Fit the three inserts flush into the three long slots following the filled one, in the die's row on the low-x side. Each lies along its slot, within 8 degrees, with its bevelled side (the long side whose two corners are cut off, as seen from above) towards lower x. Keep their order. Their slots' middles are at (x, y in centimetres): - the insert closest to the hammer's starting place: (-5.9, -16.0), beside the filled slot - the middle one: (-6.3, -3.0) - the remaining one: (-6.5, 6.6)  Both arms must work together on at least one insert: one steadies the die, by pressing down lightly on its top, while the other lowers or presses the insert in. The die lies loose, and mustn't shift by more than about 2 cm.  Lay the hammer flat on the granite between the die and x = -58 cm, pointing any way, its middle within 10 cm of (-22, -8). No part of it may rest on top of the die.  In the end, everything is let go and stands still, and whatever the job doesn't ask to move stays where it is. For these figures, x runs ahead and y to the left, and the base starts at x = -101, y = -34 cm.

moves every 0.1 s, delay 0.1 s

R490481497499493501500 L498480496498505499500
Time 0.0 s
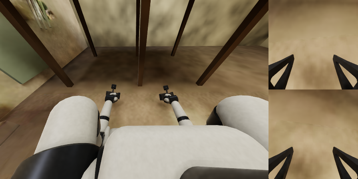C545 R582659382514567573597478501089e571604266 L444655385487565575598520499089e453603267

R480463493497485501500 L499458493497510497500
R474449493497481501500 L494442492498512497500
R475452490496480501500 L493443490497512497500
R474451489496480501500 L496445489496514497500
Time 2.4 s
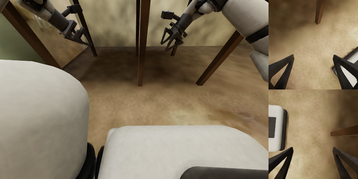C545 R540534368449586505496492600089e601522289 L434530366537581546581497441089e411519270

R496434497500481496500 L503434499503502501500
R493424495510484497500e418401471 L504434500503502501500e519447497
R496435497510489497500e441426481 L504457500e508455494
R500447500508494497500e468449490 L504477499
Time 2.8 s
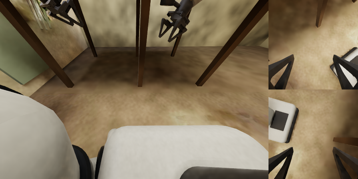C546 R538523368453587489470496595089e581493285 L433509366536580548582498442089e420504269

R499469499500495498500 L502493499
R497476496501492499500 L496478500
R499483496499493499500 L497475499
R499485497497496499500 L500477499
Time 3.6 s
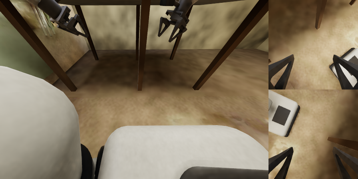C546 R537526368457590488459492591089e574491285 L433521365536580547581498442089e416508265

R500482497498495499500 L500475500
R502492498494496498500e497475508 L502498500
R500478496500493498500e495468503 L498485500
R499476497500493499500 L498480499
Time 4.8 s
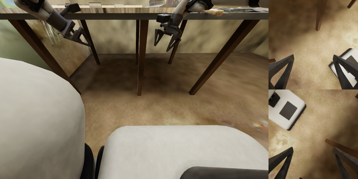C546 R538531365464591482442493581089e573488286 L434525364536579549580500441089e415503260

R500475497501493498500 L499477499
R500480499498496499500 L501485500
R503493500493497499500 L502499500
R503478497500493498500 L499482499
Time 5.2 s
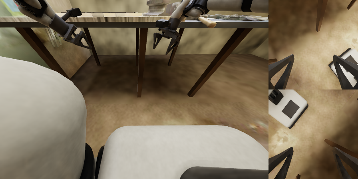C545 R539540368466592480436494577089e573494291 L435533366535579549581500441089e416509261

R502476497500493498500 L500481498
R501480499498496498500 L501486500
R503492500493497498500 L501498500
R503479496500493497500 L501481499
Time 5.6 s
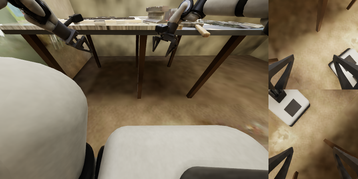C546 R537545369469593479433494574089e570497292 L432539368536580549580501440089e412511262

R502477497500493498500 L501481498
R501480499498496499500 L502485500
R502493499495498499500 L502497500
R503499499493497499500 L502504498
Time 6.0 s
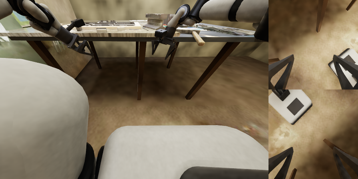C546 R540553368472593477428495569089e572502294 L435546368535580549580501440089e415515261

R503476498497499499500 L501481498
R503474499496499499500 L501478498
R501458498500500500500 L501462500
R502470499496499500500 L500476500
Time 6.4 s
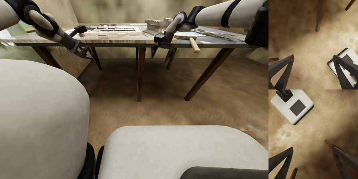C546 R541554364473593475427497568089e572501292 L436548362536580548581500441089e416512255

R501460498500500500500 L500466500
R502472497498499500500 L501477501
R503482499495498499500 L501490500
R502471498498500500500 L501476500
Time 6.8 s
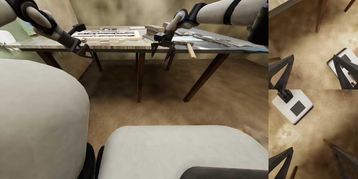C546 R533553364473593476426496567089e565501292 L428547362535580548581500441089e409513255

R502475498496499500500 L501483498
R501460498500500500500 L502466501
R501470499496499500500 L502476502
R501460497499500500500 L502466503
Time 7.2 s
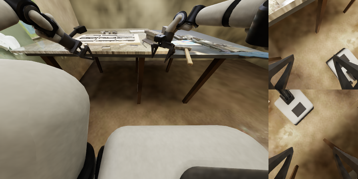C546 R540551368473593476427497569089e570499295 L434545367536580548580500440089e414510260

R501471498 L501476503
R502482499495498500500 L501489502
R502472498498500500500 L502477505
R501475498495498500500 L501483502
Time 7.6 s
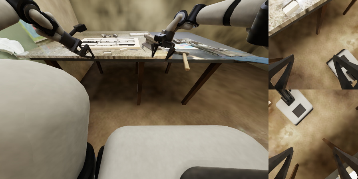C546 R538552368473593476427497569089e569499295 L432546368536580548580500440089e412511261

R501459498500500499500 L503468506
R502471498498500500500 L502477505
R502483499495498500500 L502489503
R502472498498500500500 L502477507
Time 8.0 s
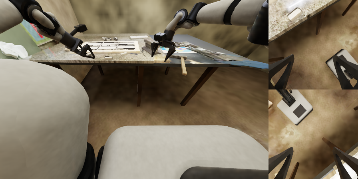C546 R535550363473593477427496569089e566498289 L429545364535580548581500441089e409512257

R502475498496499499500 L502484504
R500458498500500499500 L503468509
R502470498496498500500 L502477507
R501461497499500500500 L503467511
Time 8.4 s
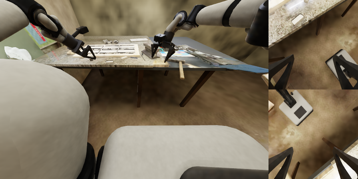C546 R535557369473593475427497568089e566504297 L429552371535581548581500442089e410519265

R502472498498500500500 L503478507
R502483499495498500500 L503490504
R502471498498499500500 L503478507
R502475498496498499500 L501482506
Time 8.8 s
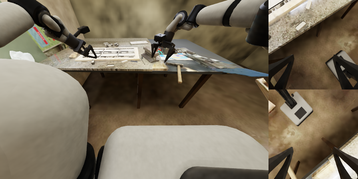C546 R536551369473593475426497568089e568498297 L430547374535580548581500442089e412515267

R501461498500500499500 L503469510
R502473499496499499500 L503480507
R502465497499500500500 L503472510
R502474498495498500500 L502481507
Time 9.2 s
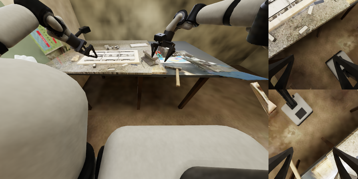C545 R539552372473593476426496567089e571500299 L433549379535580549582500442089e416519272

R502485499495498499500 L503491504
R503495499495498499500 L502502500
R502499498496499499500 L501505499e497504500
R501498498e502501497 L500503499e498509500
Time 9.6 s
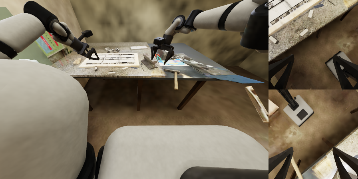C546 R539557367473593473427498568089e570503296 L434554379536580549581500441089e415523272

R502499498e503505495 L501509498
R501501497e502507495 L503510499e502508500
R504503497e501508495 L497500501e501510500
R503502498e501507495 L498498501e501509500
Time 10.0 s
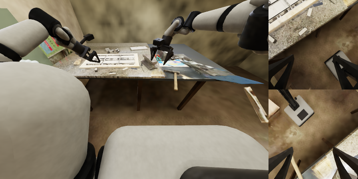C545 R539558369474593473426499567089e569503298 L434557379536580548581499441089e414525273

Re501507495 L500502499e502508501
Re500507495 L502503499e502508501
R498498500e499506495 Le503506501
R499498500e499506495 Le503506501
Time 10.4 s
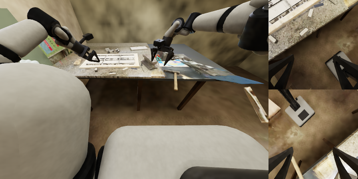C545 R539559368474592472426500568089e570504298 L433558379536580548581499441089e413525273

R499498500e499506495 Le503506501
Re499506495 Le503506501
Re499506495 Le503506501
Re499506495 Le503506501
B505500500
B510501500
B514501500
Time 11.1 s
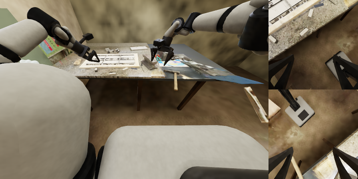C545 R539559368474592472426500568089e570504298 L433557379536580548581499441089e413525273

B518502500
B519502500
B519502500
B519502500
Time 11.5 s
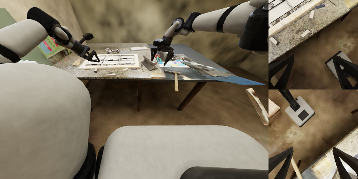C546 R539559366474592472426500567089e571504296 L434558376536580548581499441089e414526270

B519502500
B519503500
B519503500
B519503500
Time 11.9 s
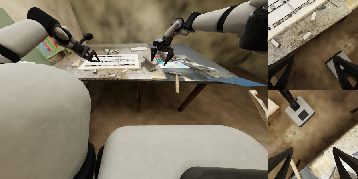C546 R540562365474592472426500567089e571507294 L434561375536580548581499441089e415529268

B519502500
B519502500
B519502500
B519502500
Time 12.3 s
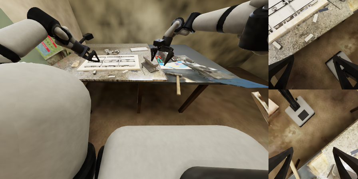C545 R534560368474592472426500567089e566505297 L428558378535580549581499442089e409526271

B519503500
B519503500
B519503500
B519502500
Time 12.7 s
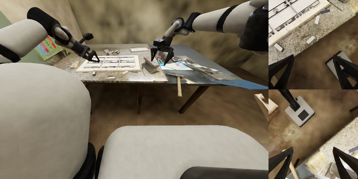C546 R538560366474592472427500568089e569505296 L433558378536580548580499441089e412526271

B519502500
B519502500
B519502500
B519503500
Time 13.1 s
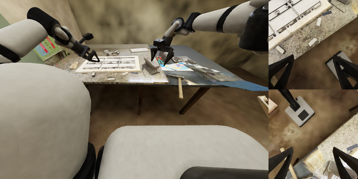C546 R539560367474592472426500568089e570505296 L433558378536580548581499441089e414526271

B519503500
B519503500
B519502500
B519502500
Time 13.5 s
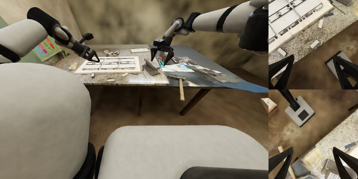C545 R536558367474592472426500567089e567503297 L430556378536580548581499441089e411524271

B519502500
B519503500
B519503500
B519503500
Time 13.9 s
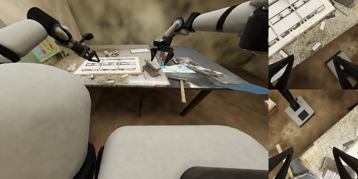C546 R541558367474592472426500567089e573503297 L435557377535580549581499442089e417525270

B519502500
B519502500
B519502500
B519502500
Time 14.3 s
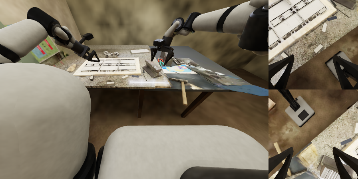C546 R537559366474592472426500568089e568504296 L431557378536580548581499441089e411525271

B519503500
B519503500
B519503500
B519502500
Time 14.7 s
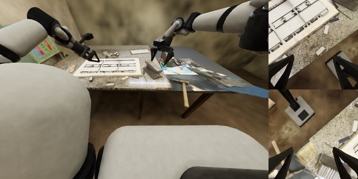C545 R540556368474592472427500568089e570501297 L434554380536580548580499440089e413522274

B518502500
B518502500
B519502500
B519503500
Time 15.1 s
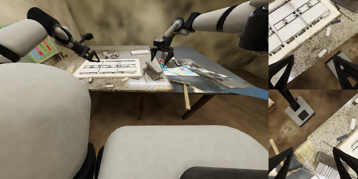C545 R543558368474592472427500568089e573503297 L437557379536580548580499440089e416524273

B519503500
B519503500
B519502500
B519502500
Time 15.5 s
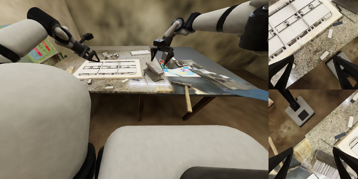C546 R538560367474592472427500568089e569505296 L433559378536580548581499441089e413527271

B519502500
B519503500
B519503500
B519503500
